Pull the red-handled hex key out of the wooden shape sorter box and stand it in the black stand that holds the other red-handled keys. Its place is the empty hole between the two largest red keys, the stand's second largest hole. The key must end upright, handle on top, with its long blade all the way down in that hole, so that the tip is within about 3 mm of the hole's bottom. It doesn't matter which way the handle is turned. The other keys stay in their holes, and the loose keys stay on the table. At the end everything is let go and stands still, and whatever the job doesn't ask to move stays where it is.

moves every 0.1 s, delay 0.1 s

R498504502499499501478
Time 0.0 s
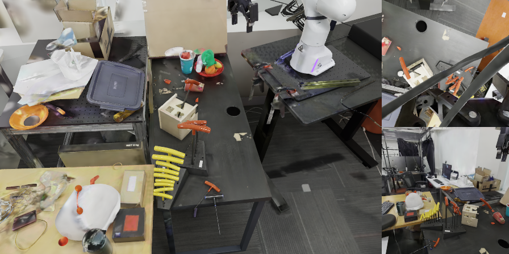C549 R547652499509598485547483413086e648569562

R495507505498499502478
R488518511495497505481
R481527517492495509490
R474540525489493512500
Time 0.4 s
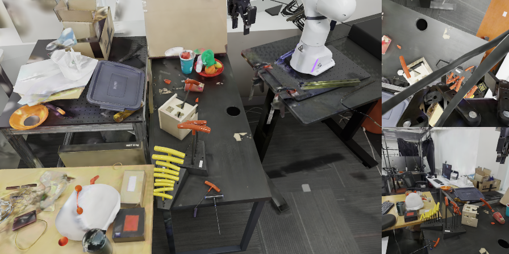C549 R545656501506598483549482415064e647569562

R471547531486491514500
R470552535485490516500
R469553536485490517500
R468554535485490517500
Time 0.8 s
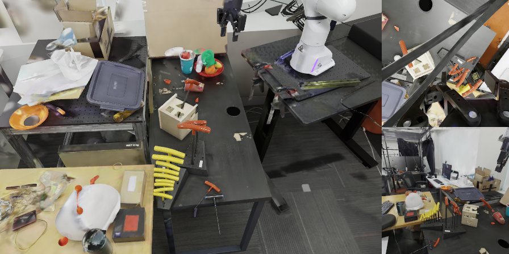C549 R535671510494595469559479422064e645569564

R467554533485489518500
R465555532486489518500
R465553531488490517500
R472540524493493513500
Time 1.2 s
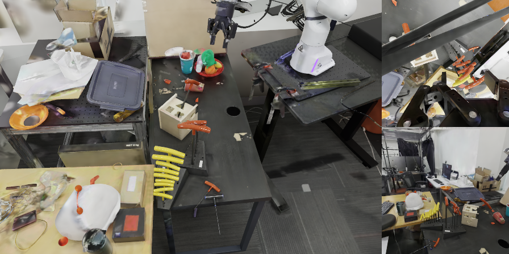C549 R526687520483586452570476433064e637569564

R470539524494493513500
R474525515496494510500
R467531519494493512500
R463538523492492513500
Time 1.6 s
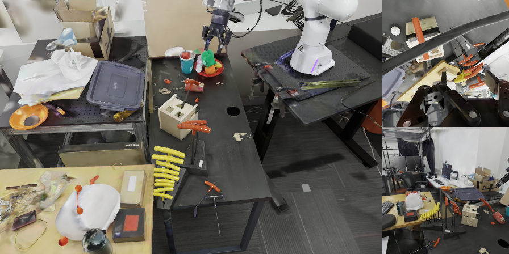C549 R521698527477581445575479438064e625571559

R458548529490491515500
R456556529492491514500
R456562526493492513500
R461560514495493509500
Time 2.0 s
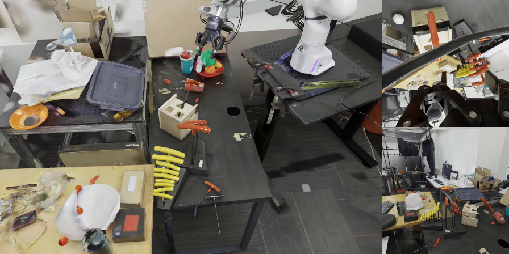C549 R513711534471570435582482445064e608577550

R467557504497494507500
R474544495499495505500
R480530491499497504500
R484515493499498503500
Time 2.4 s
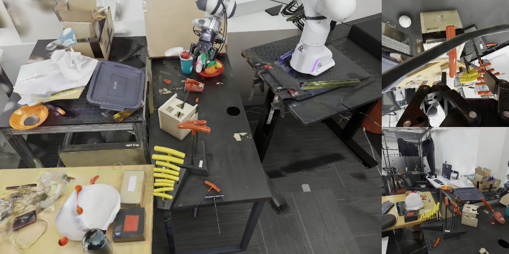C549 R508727535472569433584485449064e593587544

R487503496498499503500
R489496500498499503500
R490494501498500503500
R492495501498500503500
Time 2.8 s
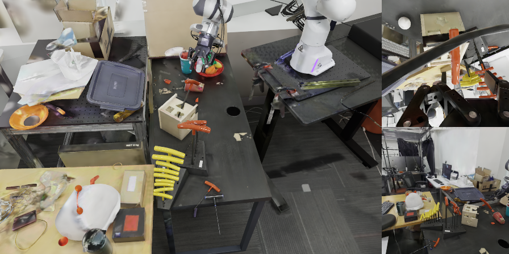C549 R506729534472569433585485449064e590589542

R493495500498500503500
R494496500498499503500
R496498499
R498499499
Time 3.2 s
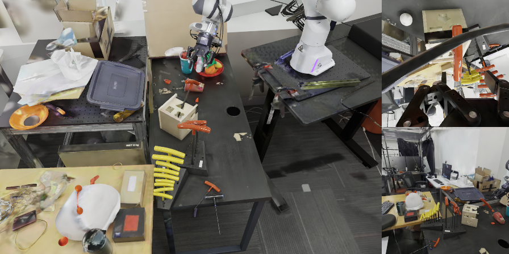C549 R505727534471567432585486450064e590590543

hold
hold
hold
hold
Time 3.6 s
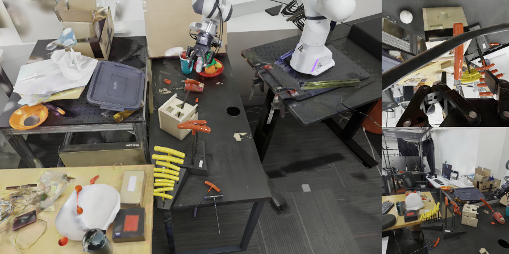C549 R505727534471567431586486450064e589590543

hold
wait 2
R499505500500500499488
R498509499500499499488
R497520495500497499491
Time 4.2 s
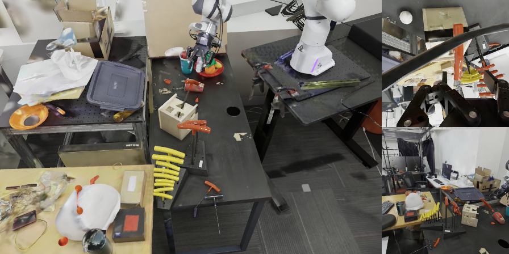C549 R505728534471567431586486450053e588591543

R495527493500496499500
R495525494500496499500
R494525493500497499500
R494521492
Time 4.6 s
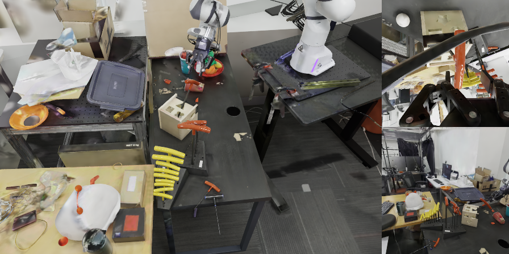C549 R504735531474567430587485453052e585595541

R494517491500498499500
R495513493
R495510493
R495507494
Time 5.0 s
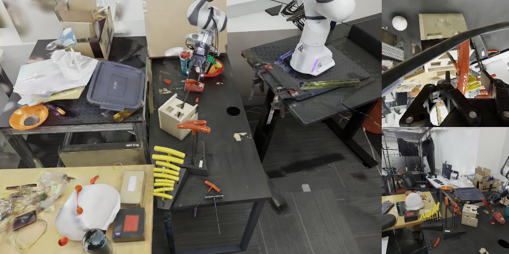C549 R503740529476567430588485455052e581599539

R495506494
R496506494
R497505496
R497504497
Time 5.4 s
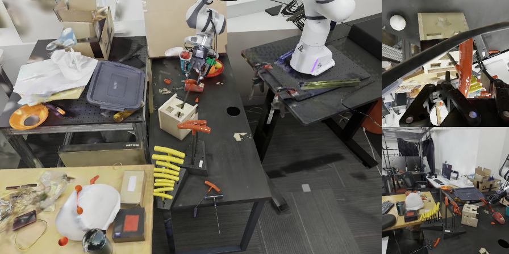C549 R502741527476567430588484455052e580601539

R498502499500500500494
R498501499500500500494
R498500500500500501489
R499500500500500500494
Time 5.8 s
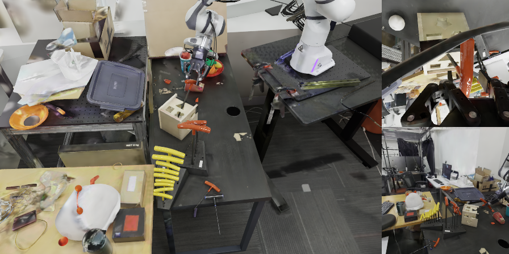C549 R501742526476567430588484455045e580602538

R499500500500500500488
R499500500500501500493
R499500500500501500489
R499501500500500500494
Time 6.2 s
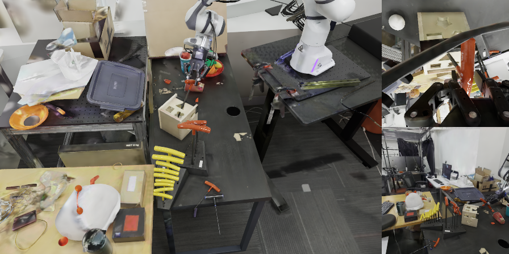C549 R501742526476567430588485455032e580602538

R500501500500500500469
R500501500500500500473
R500500500500500500476
R500500500500500500480
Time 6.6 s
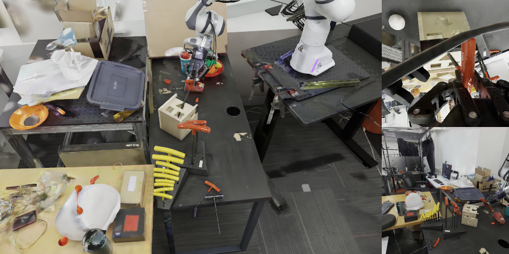C549 R501742526476567430588484455021e579602539

R500500500501500500480
R500500500501500500480
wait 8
R501498500
R501496501
R502489502
R503482504501500499490
R506470506502500498490
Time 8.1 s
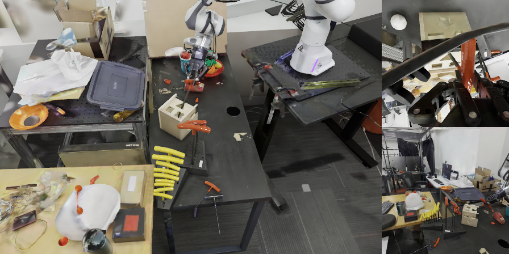C549 R501742526476568431588486455020e580601539

R509458509503500496490
R512447513504501495490
R515441514504502495490
R519437515504502495490
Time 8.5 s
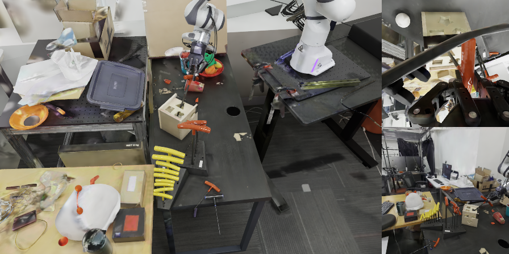C549 R500733529478572434588486455020e585595540

R522436515504502495490
R524435514503502495490
R525435514502502495490
R525435513502502495490
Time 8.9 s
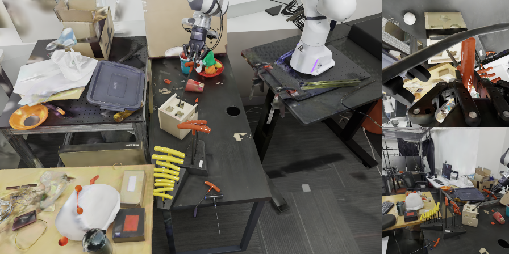C549 R502717534481577440588486454020e597584544

R525435513502502495490
R526436512501502495490
R526437511501502495490
R529442506501503495490
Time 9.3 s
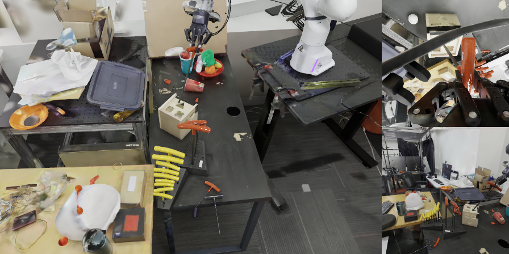C549 R505699539483581444587486453020e609576551

R532447501500504496490
R540458486499507496490
R548469474499510496490
R557482457498513495490
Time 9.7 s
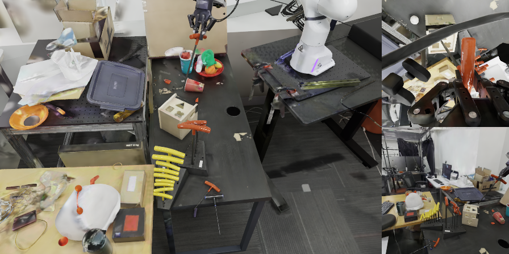C549 R510686539482583448584486448020e624571560

R564491444498515496490
R568497438498517496490
R570500437498517496490
R570501438498518496490
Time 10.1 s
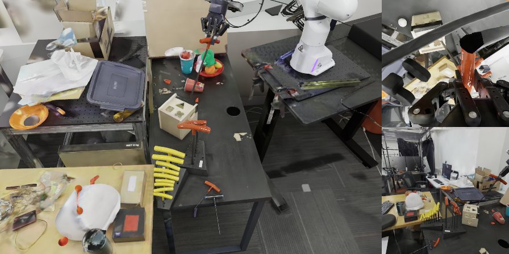C549 R524684521476584451574484435020e638569566

R567501441498518496490
R564501442498519496490
R561502443498519496490
R555503444498519496490
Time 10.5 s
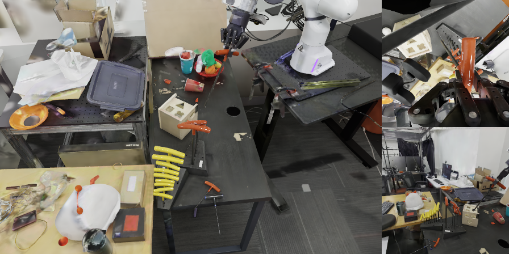C549 R541684500470585456562482423020e648569567

R550505446498520496490
R539506449498520496490
R528507453499521496490
R513510457500522495490
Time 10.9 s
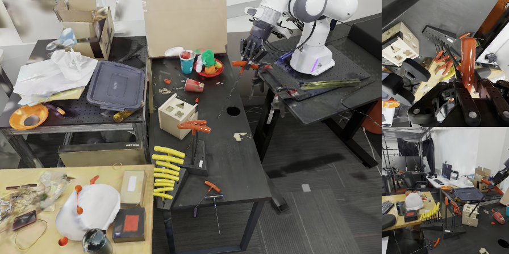C549 R555684481463584460547480414020e654569560

R502512459501522495490
R493512456501522494490
R487512453501523494490
R484511449500524494490
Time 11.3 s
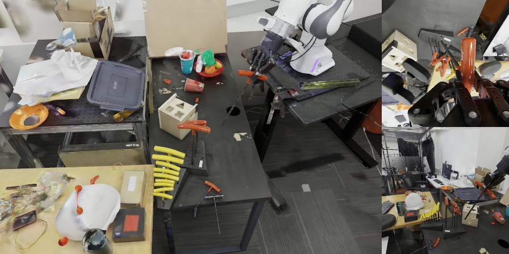C549 R557685467457585469529480406020e657571546

R483511448500525493490
R481512450501525492490
R483511466502520493490
R479512466503520494490e492517453
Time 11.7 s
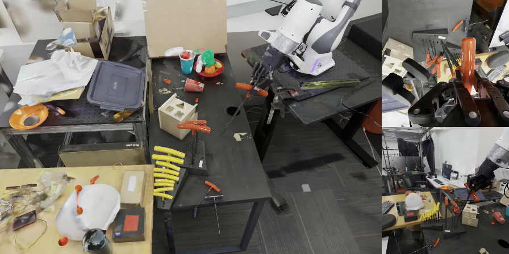C549 R554688450455586475509477403020e654574531

R472520475503519495490
R466528479504518496490
R461540493505514498490
R457550504505511498490
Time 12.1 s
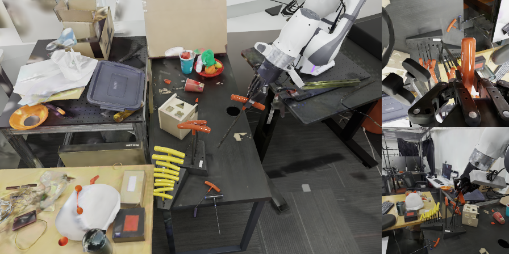C549 R548693440456587480496476403020e648579518

R459551510505508499490
R460547511504506500490
R468535509503503500490
R475525506
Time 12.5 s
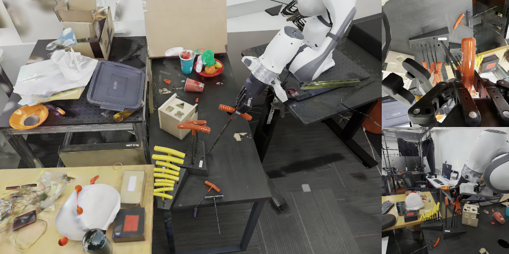C549 R539708442456588485490479403020e641585508

R483513503
R489505502
R492501501
R493500502
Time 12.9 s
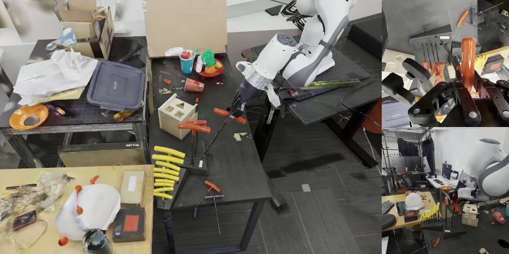C549 R536711442455588486490480403020e638587505

R493501503
R493502505
R494502505
R496502503
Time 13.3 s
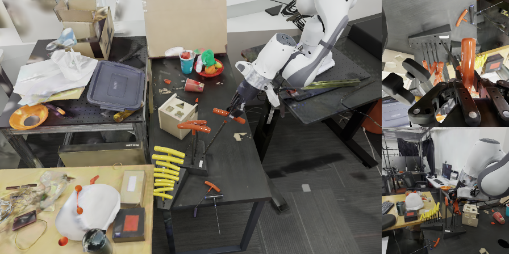C549 R535711443455588486490479403020e638588505

R498501501
hold
R502501500
R502501500
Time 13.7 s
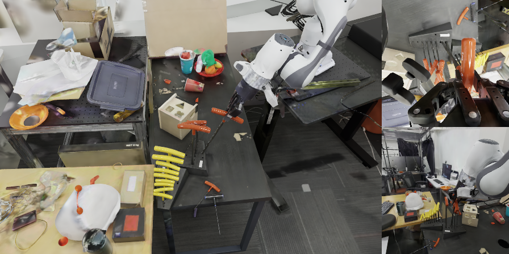C549 R534711443455588486490480403020e637588504

hold
hold
hold
hold
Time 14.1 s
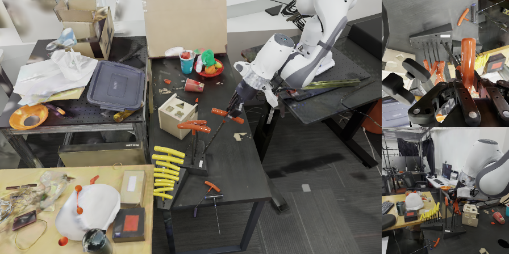C549 R535711443456589487489480403020e637588504

R498501501
R496503501
R491507501
R486511500500499499490
R480515499500498499490
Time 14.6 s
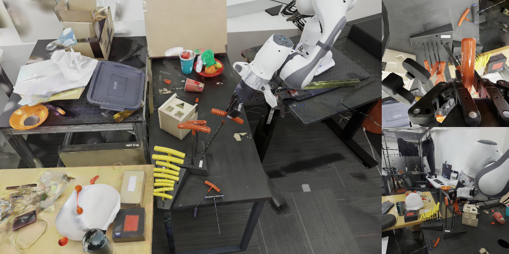C549 R533713443457589487489480403020e635589504

R475517499500497499490
R474517499500497499490
R475516498
R480512496
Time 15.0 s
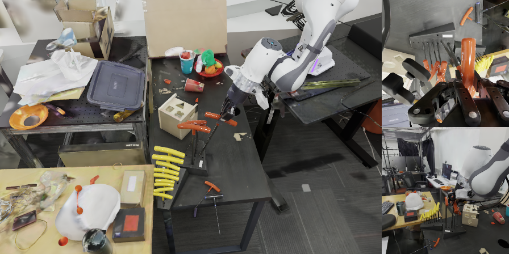C549 R527718444460591487491482402020e628591502

R486508495499498501490
R492504494
R496501494
R498499495
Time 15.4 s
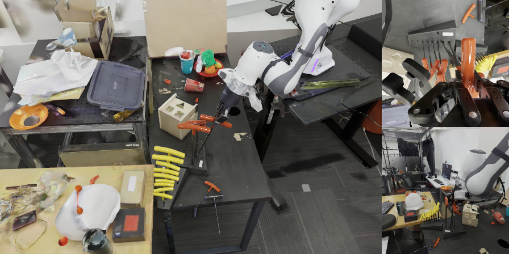C549 R524720444460591487491482402020e624593501

R498498496
R498498498
R498498500
R498499501
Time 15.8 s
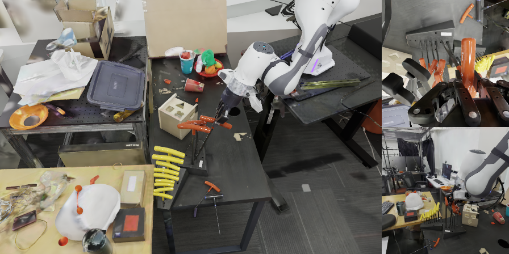C549 R524720443460590486492481402020e624593501

hold
hold
hold
hold
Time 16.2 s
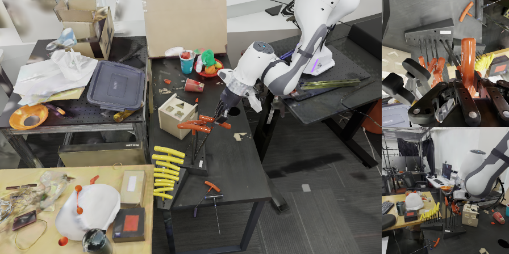C549 R523720443459590485493481402020e624594501

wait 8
R500501500
R499504500
R499504500
R498503501
R498502501
R498502500
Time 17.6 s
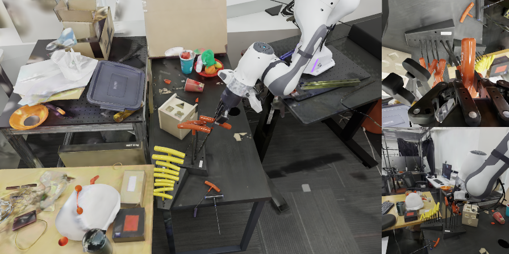C549 R523721443459590485492481402020e623594501

R498501500
R498501500
R498501500
R498501500
R498501499
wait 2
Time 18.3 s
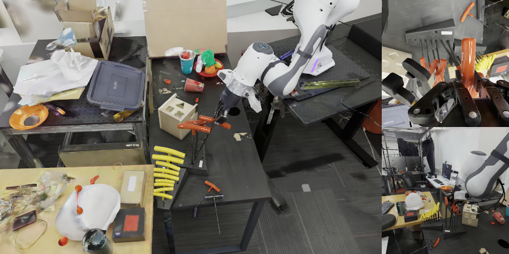C549 R523721443459590485493481402020e623594501

hold
R499500498
R499500498
R499500498
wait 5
R499501500
R498502500
R498502500
R499502500
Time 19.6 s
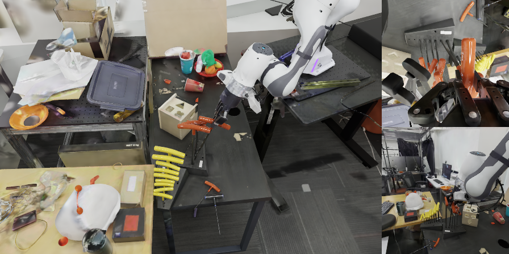C549 R522721443459590485492481402020e623595501

hold
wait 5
R500502500
R500503500
R499503500
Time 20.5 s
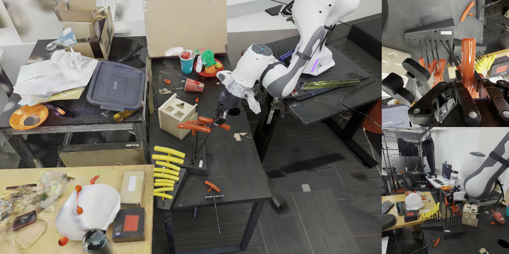C549 R522722443459590485492481402020e622595500

R499503500
R500503500
R500502500
hold
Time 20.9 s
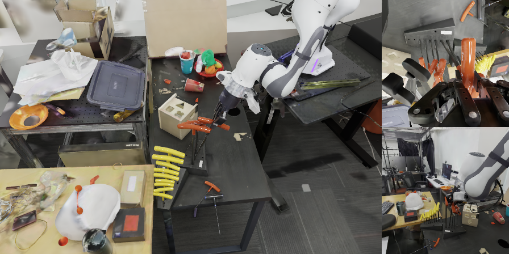C549 R522722443459590485492481402020e622595500

hold
hold
hold
hold
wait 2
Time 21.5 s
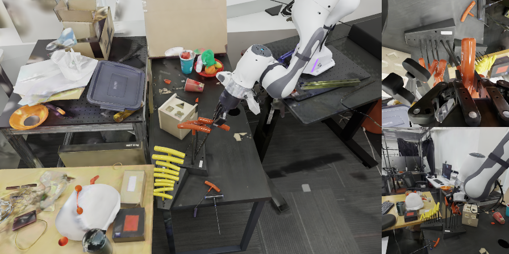C549 R522723443459590485493481402020e622595500

hold
R500501501
R499503501
R499503501
R499503501
R499502501
hold
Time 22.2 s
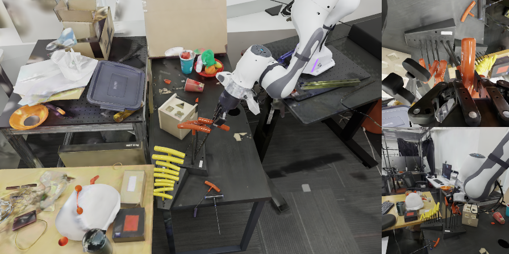C549 R522724443459590485492481402020e621596500

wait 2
R497500501500499499490
R494499501500500497490
R492499502499500496490
R491498503499500495490
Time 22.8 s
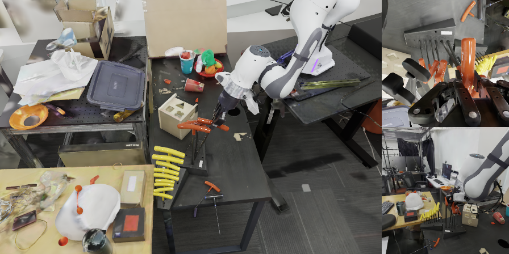C549 R521724444460590485492480402020e619596501

R491497503499500494490
R494496502500500495490
R495497502500499494490e496499503
R497497502500499494490
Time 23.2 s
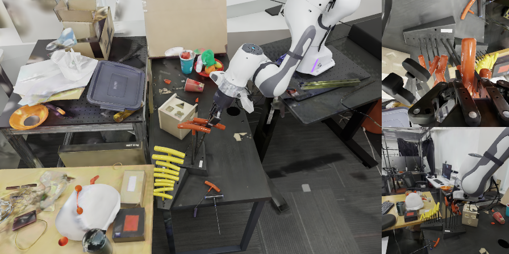C549 R517724445462591484491479403020e616596502

R496497502499499494490
R495498502500499493490
R496498501500499494490
R495498501500499494490e497502500
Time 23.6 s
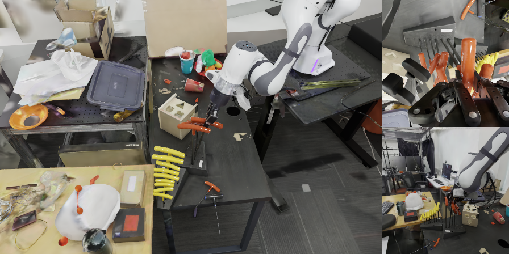C549 R515723445466592483491478403020e615596502

R495499501499500493490e499503498
R495500501500500493490
R494500500500499493490
R494501500500499493490
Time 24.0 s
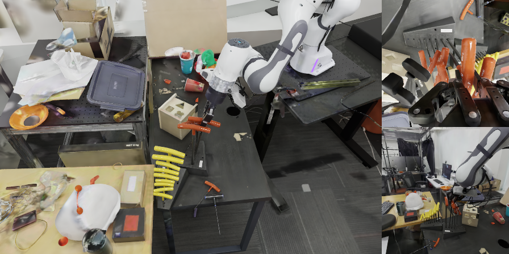C549 R513723446470594481490477403020e613597503

R496501500500500494490e500506495
R496501500500500494490e500507493
R496502499501499494490
R495502498501499494490
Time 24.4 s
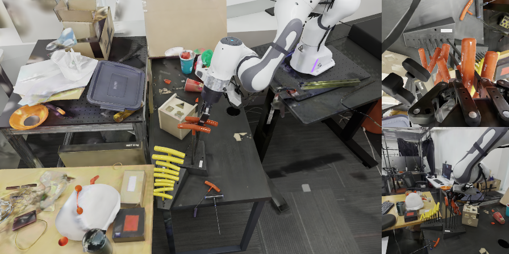C549 R510723447474594480489477403020e611598502

R495502498501499494490
R494502499501500494490
R495501500500500494490e500508493
R495501500500500494490e500510492
